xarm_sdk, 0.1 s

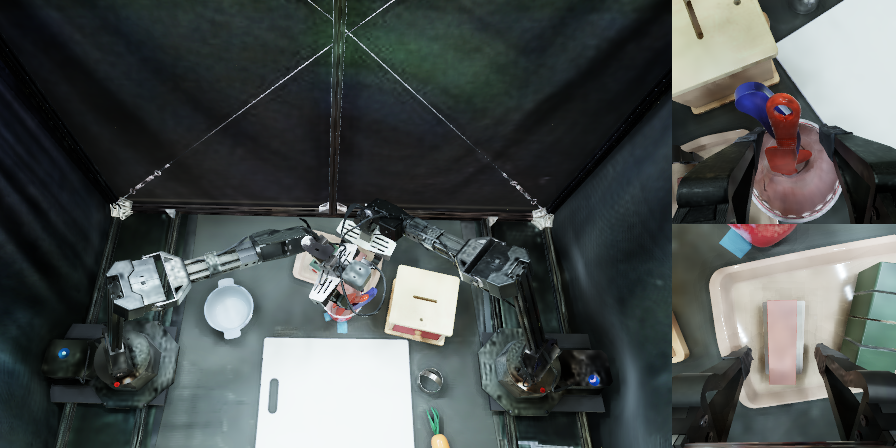R 274 -74 33, -17 10 -98, 45 90 1, 57. L 134 -56 157, -32 -54 -78, -86 51 0, 40. Camera -209 7 1225, 44 -1 -90, 2 -100 2
right.set_servo_cartesian([274.2, -73.8, 33.2, 179.4, -11.3, 153.6])
right.set_gripper_position(774)
left.set_servo_cartesian([134.2, -55.7, 157.0, -179.9, -39.0, -120.6])
left.set_gripper_position(546)

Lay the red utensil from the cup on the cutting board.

right.set_servo_cartesian([274.2, -73.8, 33.4, 179.5, -11.3, 153.7])
right.set_gripper_position(792)
left.set_servo_cartesian([138.9, -53.9, 147.1, -181.0, -38.3, -120.9])
left.set_gripper_position(561)
